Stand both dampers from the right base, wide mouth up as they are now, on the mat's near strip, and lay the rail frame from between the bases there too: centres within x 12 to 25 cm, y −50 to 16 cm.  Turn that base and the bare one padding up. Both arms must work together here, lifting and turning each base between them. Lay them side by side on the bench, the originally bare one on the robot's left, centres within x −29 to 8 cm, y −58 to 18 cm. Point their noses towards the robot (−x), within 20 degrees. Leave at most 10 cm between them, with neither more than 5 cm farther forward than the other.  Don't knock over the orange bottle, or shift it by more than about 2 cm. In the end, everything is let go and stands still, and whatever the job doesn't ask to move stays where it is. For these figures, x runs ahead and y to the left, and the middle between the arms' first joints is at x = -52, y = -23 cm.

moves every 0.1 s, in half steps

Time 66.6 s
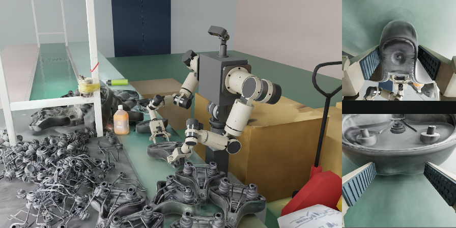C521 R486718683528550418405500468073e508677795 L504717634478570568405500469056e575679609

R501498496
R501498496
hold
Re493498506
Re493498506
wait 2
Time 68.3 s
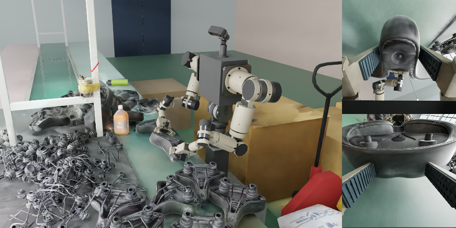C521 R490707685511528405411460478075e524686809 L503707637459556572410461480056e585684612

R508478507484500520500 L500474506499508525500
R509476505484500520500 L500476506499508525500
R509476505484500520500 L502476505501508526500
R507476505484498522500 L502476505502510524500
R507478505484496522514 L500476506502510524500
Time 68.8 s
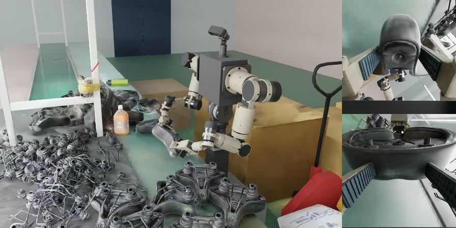C521 R492700686508514401422439485075e529688813 L503699638453544576421440487057e589685612

R504478506485498522500 L500474504501510526500e502502507
R504478506485498522500 L502476505502510524500e500500506
R507478505486496520500 L500476504499510525500
R505480504488496521500 L500478504499510525500
R503482503487496523500 L499480504500510523500
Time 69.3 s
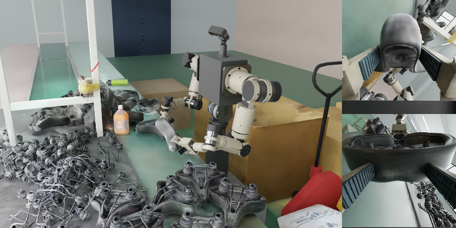C521 R494694688510502401438422492076e530688813 L503693640452532581438422494057e590685612

R503480503487494523500 L499482502500510523500
R503482503489494524500 L501482503499512525500
R504484501489496524500 L501484503499512525500
R504486501489494524500 L501486503499510525500
R504486501489494524500 L501486503500510523500
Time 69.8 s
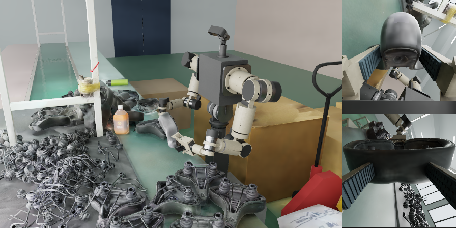C521 R495690688516495401458409498077e527688812 L503688640454520586459409500056e589684609

R501488503488494526500 L501488503498512523500
R501490503491492524500 L501488503497512525500
R500492500491494524500 L501490503497512525500
R502494501491494524500 L501494503495512524500
R501492503491492524500 L499492502496512522500
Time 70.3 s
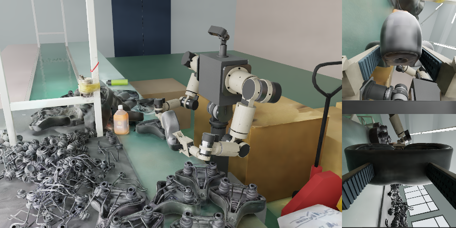C521 R496688689524491403479402504078e523687809 L503685641460514590480402506057e586683606

R500492500492492527500 L499492502495512524500
R498494499494494523500 L501494503496512522500
R500496500494494521500 L501494503497510520505
R500496500496494516500 L500496500497506514500
R500498500498498506500 L502498501498504506500
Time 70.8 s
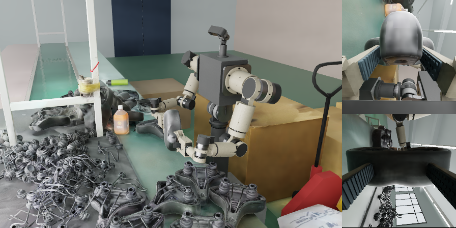C521 R496687689532492406499400509078e517684806 L503684641466510594500401510057e582680603

hold
hold
hold
R500498500498496512500 L500498500498504510500
R501496498494492523500 L499494502494510521500
R499496497495492526500 L501494503492512523500
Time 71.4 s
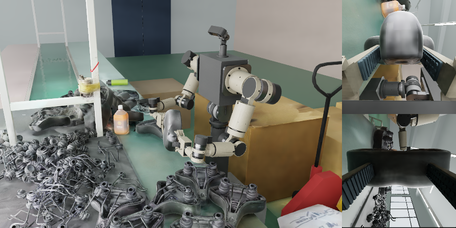C521 R496687689537493407510401511078e514683805 L503683642470509595511402513058e579678601

R499498497495492526500 L502496501492512523500
R499500497495492526507 L500498500492512523500
R496500499495492526500 L500498500492510523500
R496502499494492528500 L502500501492510523500
R497504497497494526500 L502502501490512522500
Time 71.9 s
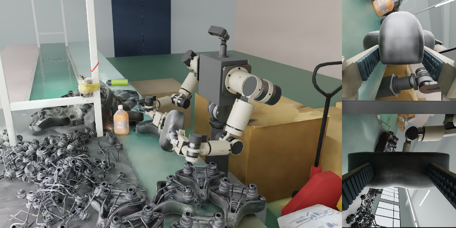C521 R496688689545499410534408518079e507679802 L504683642479512597535408519058e575675598

R497506497497494526500 L500504500490510522500
R496508499495492526500 L500506500489510524505
R495510496497492526500 L501508498487510523500
R495512496497492526500 L501508498488508521500
R494514498497494526500 L500510500486508520500
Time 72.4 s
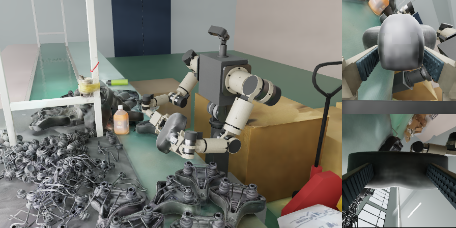C521 R494691688550509414555420524079e501675799 L504685641484519597556421525059e572672595

R493516495497494526500 L500512500485508522500
R495518496497492525500 L503514499485508522500
R493518495497494525500 L503516499485508522500
R493520495497494526500 L501518498484508522500
R493522495497494526500 L501520498484506520500
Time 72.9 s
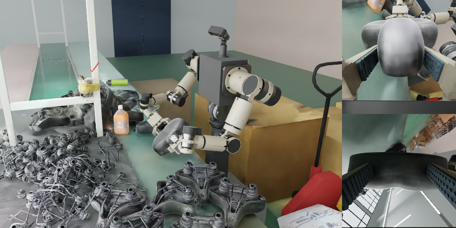C521 R493697687552520417572438530079e498672796 L504689641486531594573439531059e571671595

R492522493497496525500 L501520498484506520500
R492524493497496525500 L501522498482506519500
R495512496497496514500 L502512501490502511500
R495512496498496512500 L502512501492502510500
R493522495497496520500 L501522498486504516500
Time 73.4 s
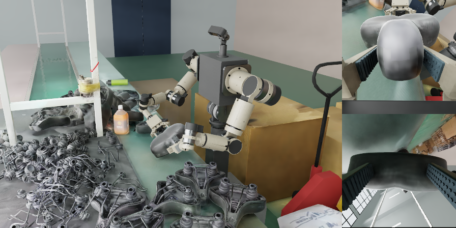C521 R491703686550527418582454535079e496669794 L504694640484541590582455535060e573673595

R495514496496498516500 L502516501489504513500
R496514494497498514500 L502514501490502511500
R494522493498498518500e492492499 L501520498486502514500
R493518495499498515500e492494504 L501518498490502511505
R500500500500500500500 L500500500500500500500
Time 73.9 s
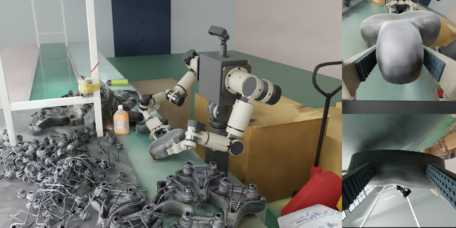C521 R490707685549531419585464537078e496668793 L504697640481547586586465538061e576675596

R500500500500500500500 L500500500500500500500
R494510493498500510500 L494500498492500510500
L502494501
hold
R501498498499500502500 L500500500498502499500
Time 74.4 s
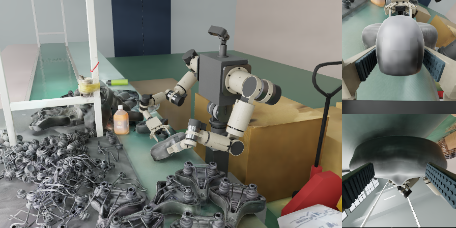C521 R489707685548532418586466537076e496668793 L504697640480548586587468538060e576675596

R501498496499498504500 L500498500
hold
hold
hold
hold
R501496498 L500498500
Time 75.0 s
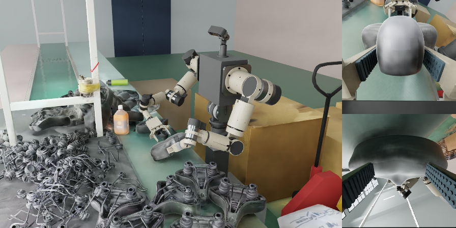C521 R489707684548532418586467538076e496668793 L504696640481548586587468538060e575675596

R501496496 L500496500
hold
hold
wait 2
R501498498
R501496496 L500498500
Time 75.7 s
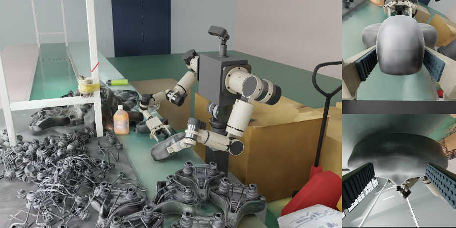C521 R489706684548532418586467538076e496668793 L504696640481548586587468538060e575674596

R501496498
hold
hold
hold
R501498498 L500498500
R501498496 L500496500
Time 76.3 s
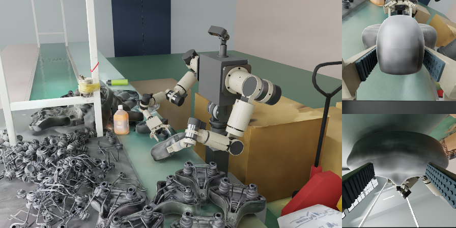C521 R490706683548532418586467538076e496668792 L504696640481548586587468538060e575674596

hold
hold
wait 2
R501496496 L500498500
R502496494 L500496500
hold
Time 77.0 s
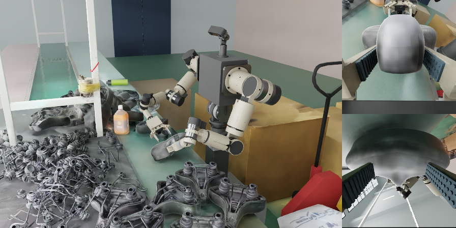C521 R490705682548532418587467538076e496668792 L504695640481548586587468537060e575674596

hold
hold
hold
R497490508 L500496500494500504490
R494482517 L500492500489500507490
R492484521 L500492500489500507490
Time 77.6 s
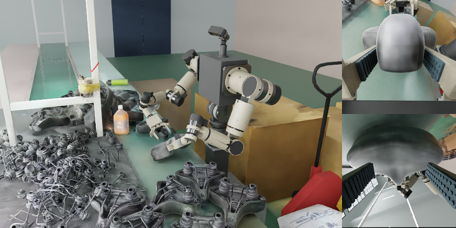C521 R489703684548532418586467538076e495668794 L504694640479551583588472539060e575674596

R494486515 L500494500492500505490
R493486514 L501496498493500506490
R492484516 L501496498491500507490
R493482519 L502496501489500507490
R494486515 L502498501492500505490
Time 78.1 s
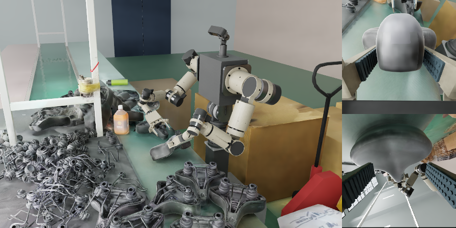C521 R488698689548532419586467538076e494670798 L504693639476558578589482541060e576676596

R497494508 L501494498488500508490
R499500502 L501490498483498513490
L500490500483498513490
L500488500483500513490
L502490501488502510490
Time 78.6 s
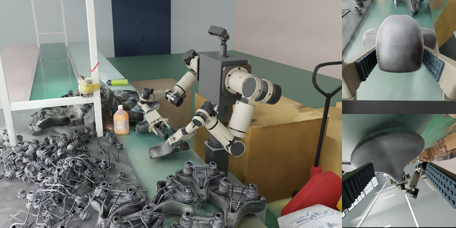C521 R487697689548532419586467538076e494670799 L504690639468566568590498544060e577677597

L502494501493500506490
L500506500
L500516500
L500500500
L500500500
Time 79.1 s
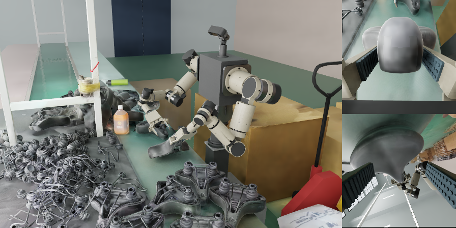C521 R487697689548532419586467538076e494670799 L504690639467567567590501544059e578677597

L496506499
hold
hold
hold
L502506494
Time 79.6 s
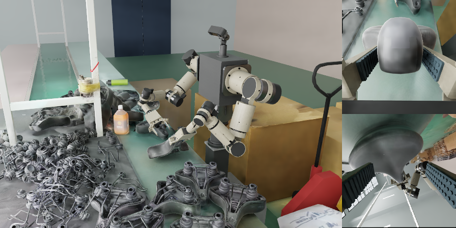C521 R487697689548532419586467538076e494670799 L504691638467567567590501544059e578677597

L505510487496500499490
L506512485494502498490
L505510487
L505510487496500499490
L503512486494500498490
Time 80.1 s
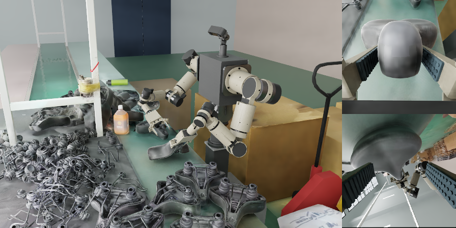C521 R487697689548532419586467538076e494670799 L505694635468570564590501543059e579677595

L502512488494502498490
L504512489
L504514489496502499490
L502514488495502496490
L502514488e494500504
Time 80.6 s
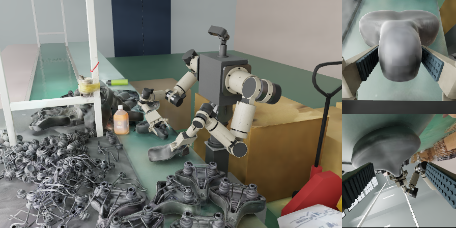C521 R487697689548532419586467538076e494670799 L506698631471573562591501542059e580676594

L504514489496502499490e498502506
L502508494
L501508492496500499490
L502512490494502498490
L502514490
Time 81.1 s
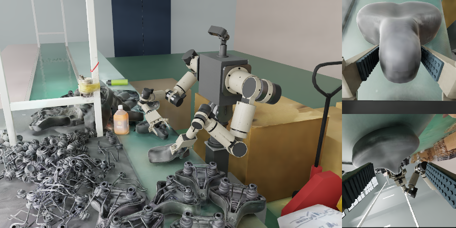C521 R487697689548532419586467538076e494670799 L507701629473576560591501540059e579676594

L504514489496502499490
L503510492
L500510494496500499490
L502514490494500498490
L502516490496502499490
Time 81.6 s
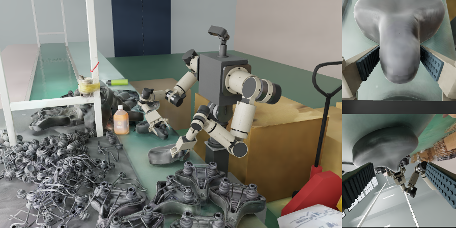C521 R487697689548532419586467538076e494670799 L507704627475578557592501540059e580676593

L501514492496502499490
L501506496
L501506496
L500510494496502499490
L500512494e495502509
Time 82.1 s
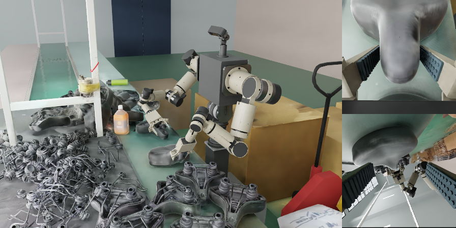C521 R487697689548532419586467538076e494670799 L508707625476580555592501538059e580676592

L501510496498500499490e497504509
L501508498498500499490
L500506496
L500506496498500499490
L501506498
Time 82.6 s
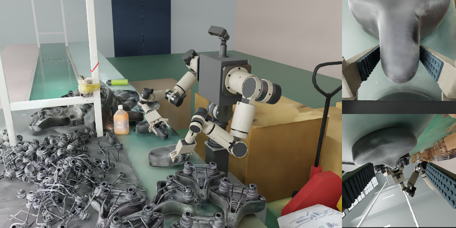C521 R487697689548532419586467538076e494670799 L508709624477581553592501538059e580676593

L501504498498502499490
L501506498
L499504497
L501504498498500499490
L501504498
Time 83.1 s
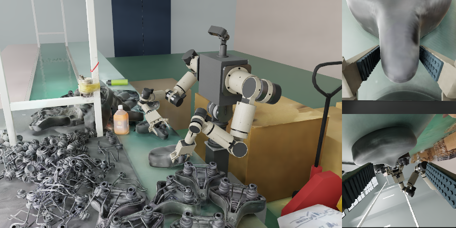C521 R487697689548532419586467538076e494670799 L508710623478582552593501537059e580676593

L499504497
L501504498498500499490
L501504498
L499504497
L501504498498500499490
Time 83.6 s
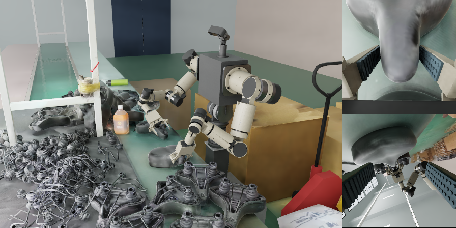C521 R487697689548532419586467538076e494670799 L508712623478583551593501537059e580676593

L501504498
hold
L500504500e494502511
L501504498498502499490e494502511
hold
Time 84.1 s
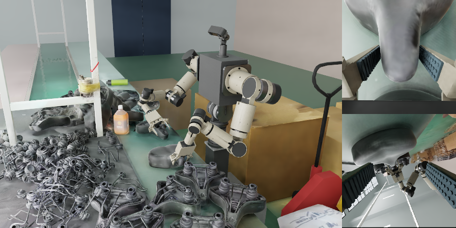C521 R487697689548532419586467538076e494670799 L508712622479584551593501537058e579676594

hold
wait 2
R497492509496500499500 L500502500
R494484517494500500500
R493484519494500500500
R493482519492500497500
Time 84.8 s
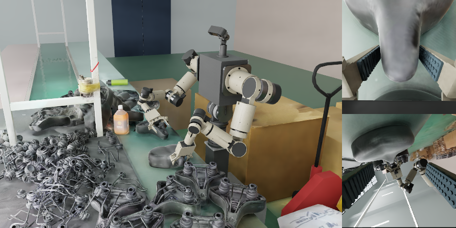C521 R486694693549528417586468540076e494671802 L508713622479584550593501537058e579676594

R492482521492500499500 L500502500
R492484521494500500500
R494488515496500499500
R495488513494500498500 L499502502496500499518
R494484517492500499500 L499502502493498495518
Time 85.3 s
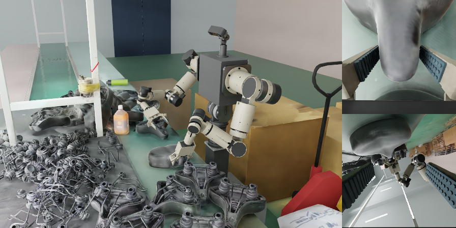C521 R485690698549522416586470542076e494672806 L508713622480585549593501537067e579676595

R492482521492500499500 L500502500493498495514
R492482521494500500500 L500502500492500497500
R493484519494500500500 L499500502492500497500
R493484519492500497500 L497500501491500497500
R494488515 L498500499492500497500
